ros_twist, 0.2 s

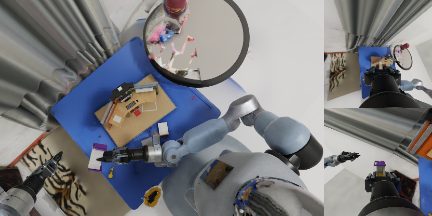R 420 244 273, 67 72 18, 43 -17 -89, 40. L 491 291 471, 28 -51 -82, -26 -86 44, 16. Camera 267 52 1304, 10 -11 -99, -73 -69 0

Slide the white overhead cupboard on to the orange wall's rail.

right_twist: {linear: {x: 0.057, y: -0.048, z: -0.102}, angular: {x: 0.30, y: 0.61, z: -0.24}}
right_gripper: {position: 0.000}
left_twist: {linear: {x: 0.000, y: 0.000, z: 0.000}, angular: {x: 0.00, y: 0.00, z: 0.00}}
left_gripper: {position: 0.016}
